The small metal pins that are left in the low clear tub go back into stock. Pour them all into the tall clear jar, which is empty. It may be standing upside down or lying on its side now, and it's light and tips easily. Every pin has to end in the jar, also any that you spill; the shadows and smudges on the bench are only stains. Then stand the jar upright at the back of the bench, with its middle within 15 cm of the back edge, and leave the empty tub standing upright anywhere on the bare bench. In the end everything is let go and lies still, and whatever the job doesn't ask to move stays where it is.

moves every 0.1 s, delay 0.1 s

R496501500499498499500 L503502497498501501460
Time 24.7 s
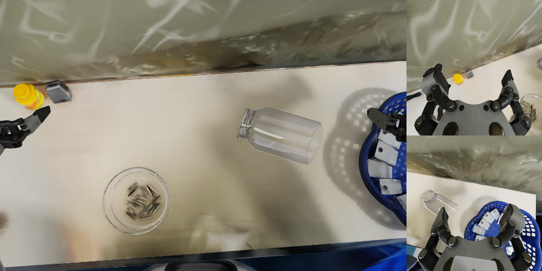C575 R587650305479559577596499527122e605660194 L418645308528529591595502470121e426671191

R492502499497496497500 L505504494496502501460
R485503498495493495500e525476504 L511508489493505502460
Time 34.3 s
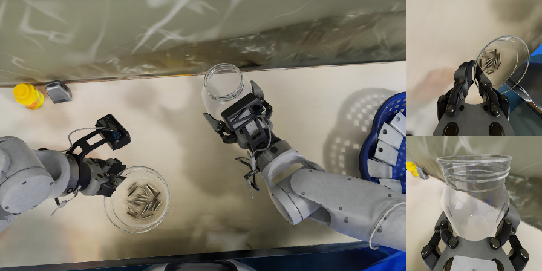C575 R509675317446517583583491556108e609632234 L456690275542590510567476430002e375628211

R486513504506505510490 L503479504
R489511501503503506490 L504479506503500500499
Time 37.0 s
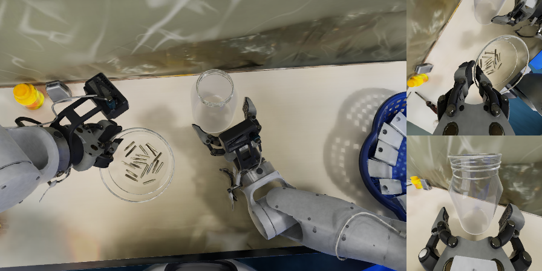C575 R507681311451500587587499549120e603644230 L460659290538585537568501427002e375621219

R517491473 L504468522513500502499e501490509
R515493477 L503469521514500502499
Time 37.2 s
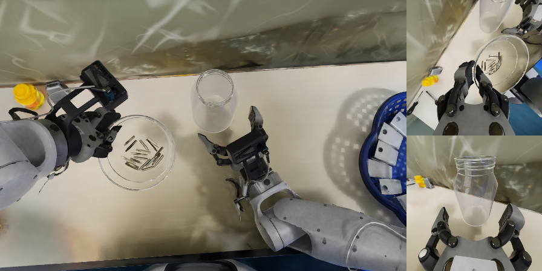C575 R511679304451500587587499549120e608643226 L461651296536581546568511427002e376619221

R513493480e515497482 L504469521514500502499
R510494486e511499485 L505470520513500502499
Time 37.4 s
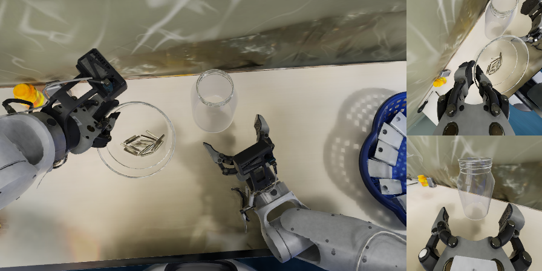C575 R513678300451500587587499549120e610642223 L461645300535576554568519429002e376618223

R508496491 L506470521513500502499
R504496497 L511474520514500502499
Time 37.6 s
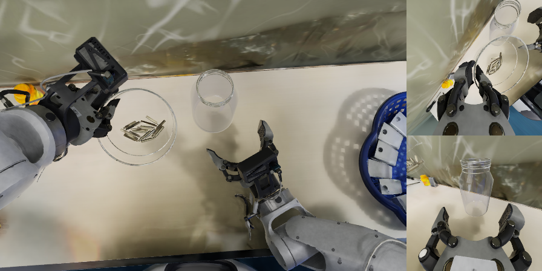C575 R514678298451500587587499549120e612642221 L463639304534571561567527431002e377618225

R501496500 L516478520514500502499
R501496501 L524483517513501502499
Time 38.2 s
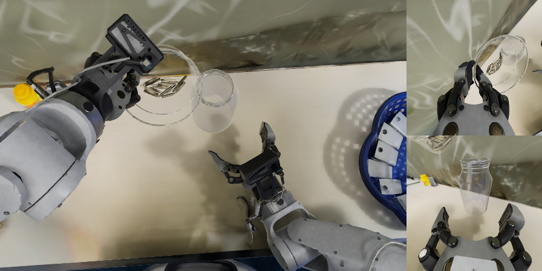C575 R515678298451500587587499549120e612642221 L475629315531553579566548442002e386621236

R500497501 L532493516513501503499e522501521
R500498501 L520496510508501502499
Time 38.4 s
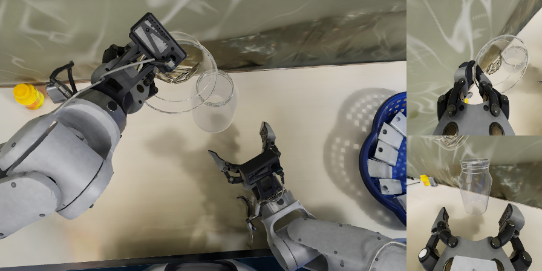C575 R515677298451500587587499549120e612642221 L481627318530545584565555447002e390622240

Re501503495 L517499508507500501499
Re501503495 L518498510508499501499
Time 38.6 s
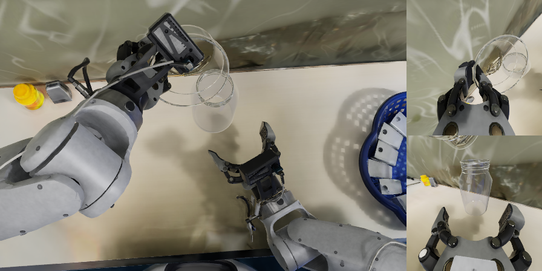C575 R514676298451499587587499549120e612642220 L485625321530539587564559452002e394622243

R501503499 L521501508508501501499
R500502499 L512501505505500501499
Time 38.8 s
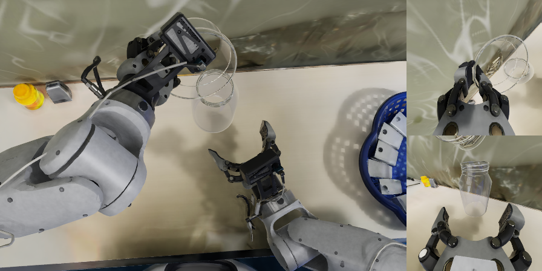C575 R515677298451499587587499549120e612642220 L490625323530534589564562455002e396623245

L509504504503500501499
L509503504504500501499
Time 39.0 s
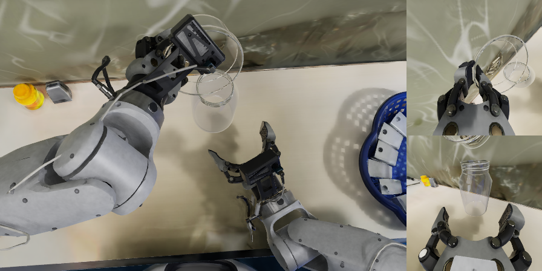C575 R515677298451499587587499549120e612642220 L491625323530532590563564456002e398624246

L510503504504500501499
L508504503503500501499
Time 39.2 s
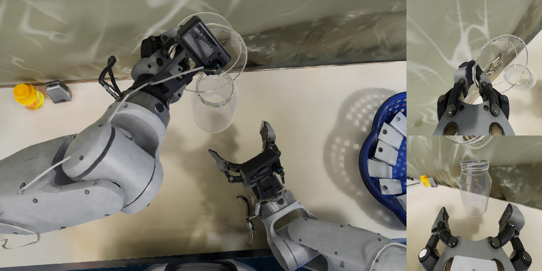C575 R515677298451499587587499549120e612642220 L493625324530529591563565458002e400624247

L507503503503500501499
L504502502
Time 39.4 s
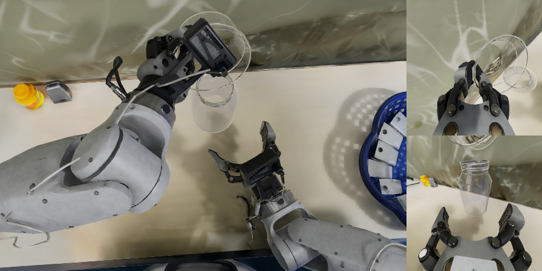C575 R515677298451499587587499549120e612642220 L495626324530527592563567460002e401625247

L504504501502500500499
L505504502
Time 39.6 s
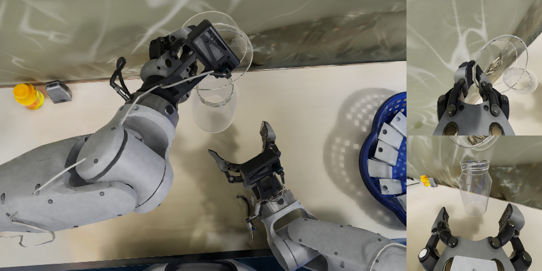C575 R515677298451499587587499549120e612642220 L495626325530526592563567461002e401625247

L506506501502500501499
L504504501
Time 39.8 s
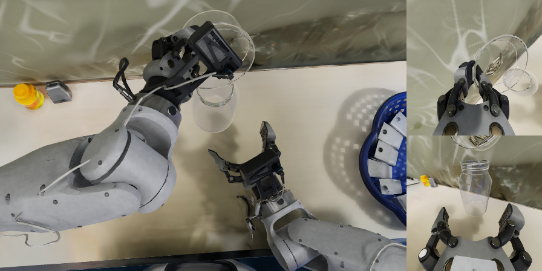C575 R515677298451499587587499549120e612642220 L496626325530525592563568461002e402626248

Re501503495 L502504500
Re501503495 L500502500
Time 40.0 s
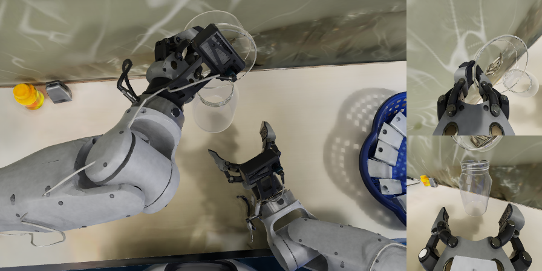C575 R515677298451499587587499549120e612643219 L497627325530524592562569462002e402626248

L500502500
L500502500
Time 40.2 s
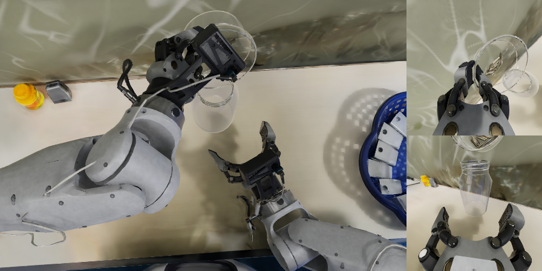C575 R515677298451500587587499549120e612643218 L497627325529524592562569462002e402626248

L500502500
hold
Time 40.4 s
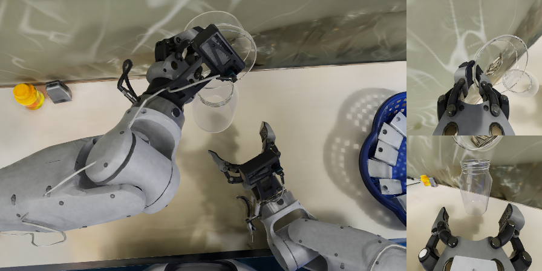C575 R515677298451500587587499549120e612643218 L497627325529524592562569462002e402626248

hold
hold
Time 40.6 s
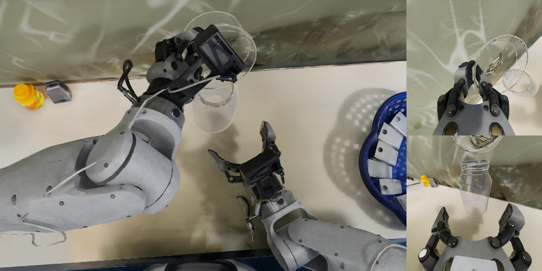C575 R515677298451499587587499549120e612643218 L497627325529524592562569462002e402626248

hold
hold
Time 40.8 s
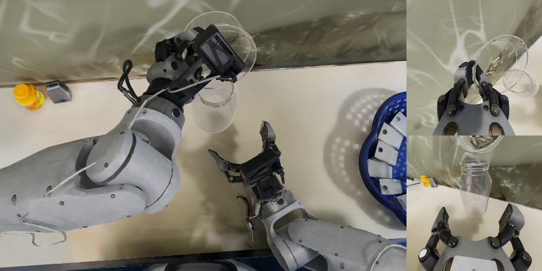C575 R515677298451499587587499549120e612643218 L497627325529524592562569462002e402626248

L500500500503500500499
L499500500506500501499
L498503498510500502499
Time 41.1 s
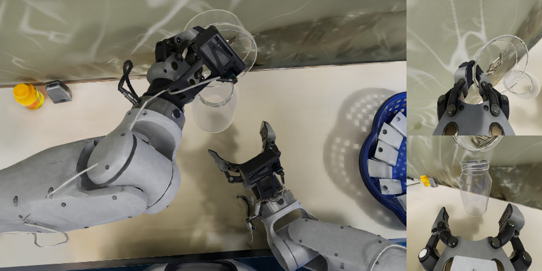C575 R515677298451499587587499549120e612643218 L497627325529520593562570465002e402627247

L498503496514500502499
L500506494512500503499
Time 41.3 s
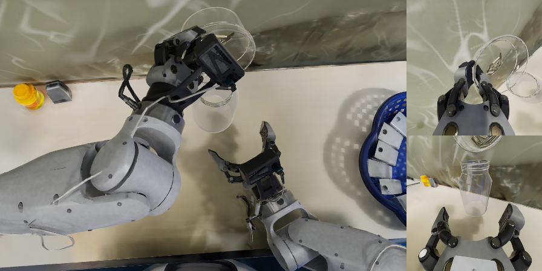C575 R515677298451499587587499549120e612643218 L496626325529513595562573472002e401627246

L501505493510500503499
L502501494508500501499
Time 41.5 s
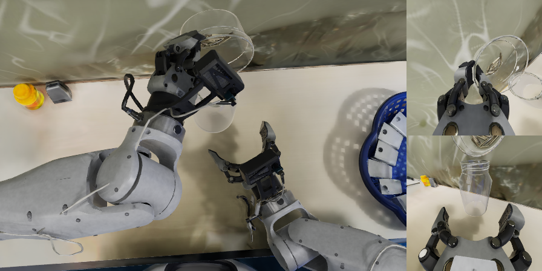C575 R515677298451499587587499549120e612643218 L497627324528503596560577480002e401629245

L501502494505500501499
L501501495503500501499
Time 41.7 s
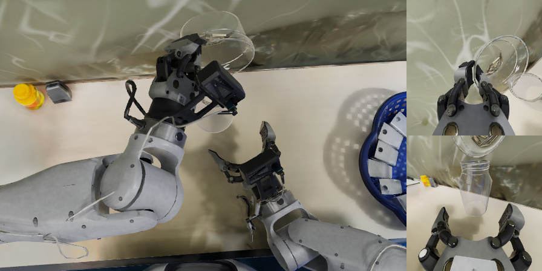C575 R515677298451499587587499549120e612643218 L497627323528500596560578482002e401630245

L500500496503500501499
L500500495503500501499
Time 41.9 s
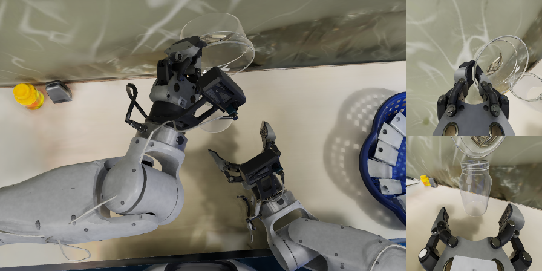C575 R515677298451499587587499549120e612643218 L497627322528497596559579485002e401630245

L501501495503500500499
L501501495503500500499
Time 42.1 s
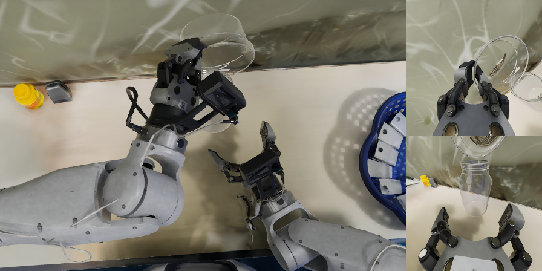C575 R515677298451499587587499549120e612643218 L497627321528495596559580487002e401631244

L501501495502500501499
L500500494502500501499
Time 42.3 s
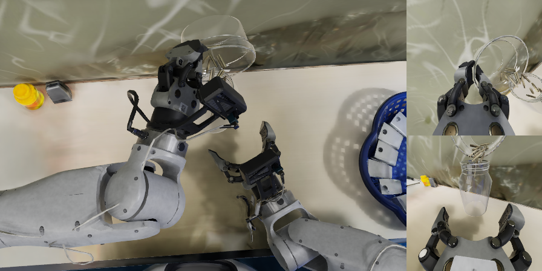C575 R515677298451499587587499549120e612643218 L497627320528493596559580488002e401631244

L501500493503500501499
L501501493504500501499
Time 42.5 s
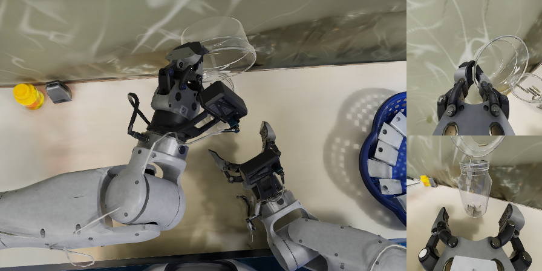C575 R515677298451499587587499549120e612643218 L497626319529490595558581491002e401631244

L501502493504500501499
L500502495e500507496
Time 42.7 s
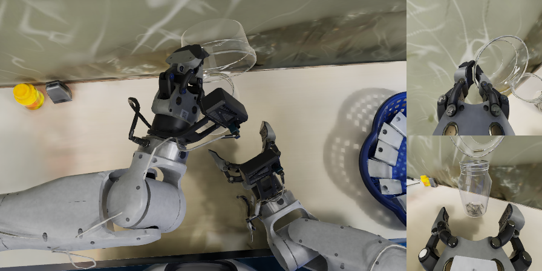C575 R515677298451499587587499549120e612643218 L498626317529487595558582494002e401632244

L500502495502500500499e500507495
L501500493504500500499
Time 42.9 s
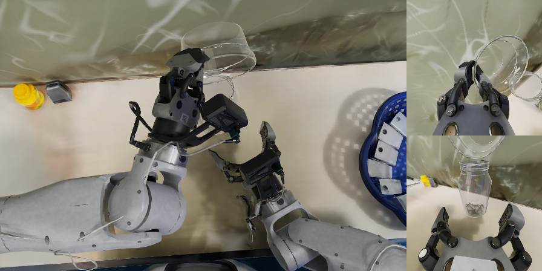C575 R515677298451499587587499549120e612643218 L498627317529487595557582494002e401633243

L502500493504500501499
L501502495502500501499
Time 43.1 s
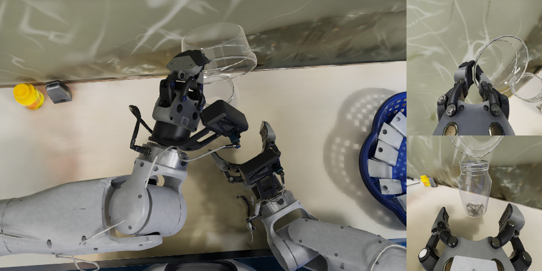C575 R515677298451499587587499549120e612643218 L498626315529483594557582498002e401634242

L500501496502500500499
L500502497
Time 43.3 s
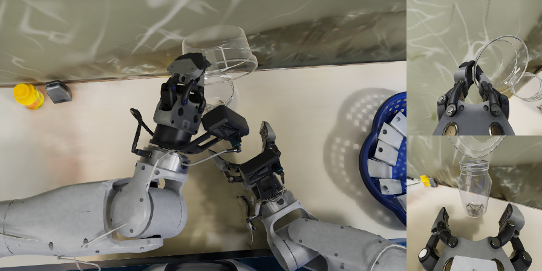C575 R515677298451499587587499549120e612643218 L498626314529481594557582499002e401635242

L500502499
hold
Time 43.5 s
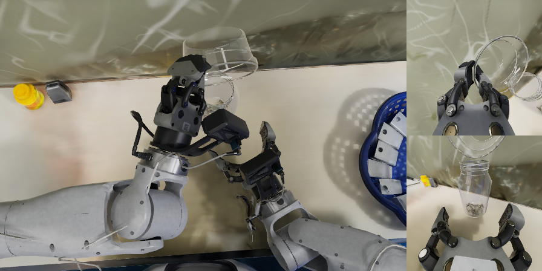C575 R515677298451499587587499549120e612643218 L498626314529481594557582499002e401635242

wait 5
L496499500498500500499
L493497499497500500499
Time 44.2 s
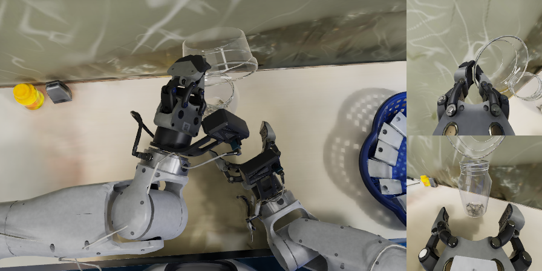C575 R515677298451499587587499549120e612643218 L498627314529483594557582498002e401634242

L485491500493500499499
L480490502490500498499
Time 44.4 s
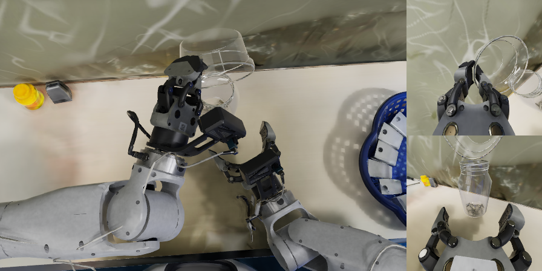C575 R515677298451499587587499549120e612643218 L495627314529488595557582493002e398633241

L473488503487500497499
L470491502485500497499
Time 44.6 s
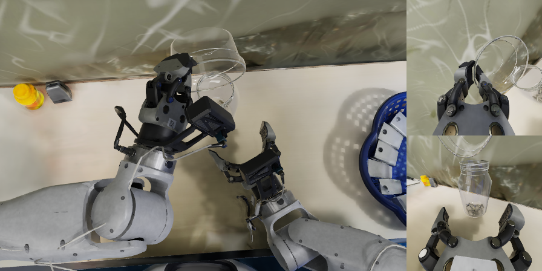C575 R515677298451499587587499549120e612643218 L492626314529495596558581487002e395630240

L466493502485499496499
L465498501484500496499
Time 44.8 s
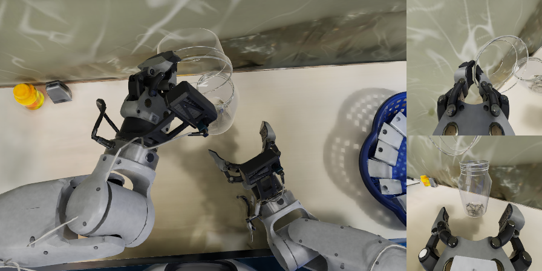C575 R515677298451499587587499549120e612643218 L484626315529509595560576475002e388625236

L464501500483500497499
L464500501484499497499e477486475
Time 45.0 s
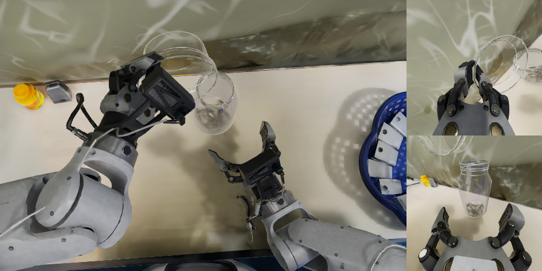C575 R515677298451499587587499549120e612643218 L479628315529519594561572467002e384622233

L466502501484499497499e481489476
L466506501483499496499
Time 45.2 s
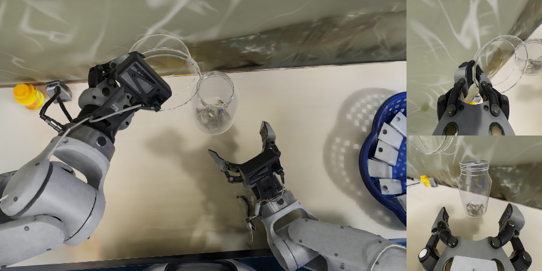C575 R515677298451499587587499549120e612643218 L470629315530533590563564456002e379619227

L470510501484499497499
L474514500484499497499
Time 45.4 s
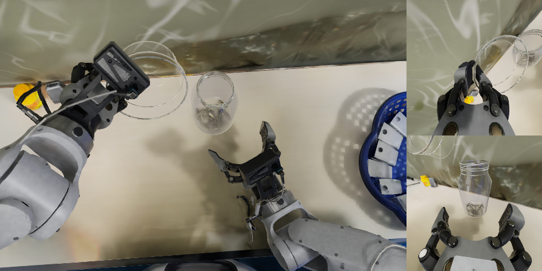C575 R515677298451499587587499549120e612643218 L464632315530543585564557448002e376616224

L484522497483499497499
L490527497483499497499
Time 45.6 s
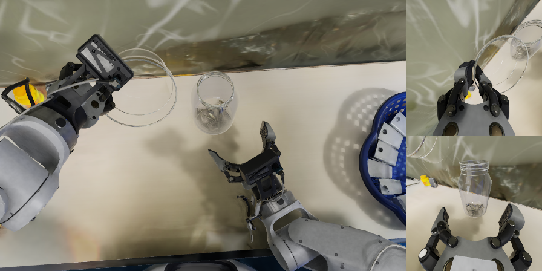C575 R515677298451499587587499549120e612643218 L461636314531553579566548442002e375615222

L496532495482500497499
L498533495483499497499
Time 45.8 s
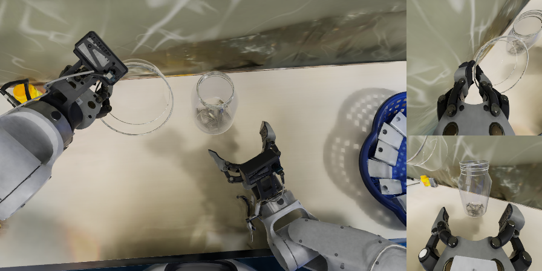C575 R515677298451499587587499549120e612643218 L460641313532560573566541437002e375615222

L499534494483499497499
L500536493482500497499
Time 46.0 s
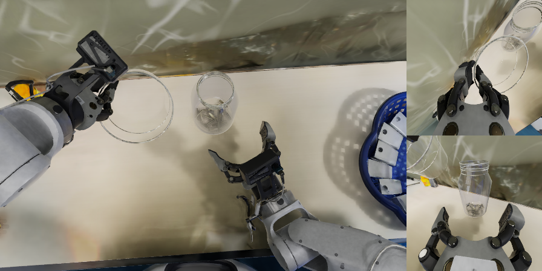C575 R515677298451499587587499549120e612643218 L460649311534569564567529432002e376617224

L500537493482500497499e508515507
L500536493483500497499e509517506
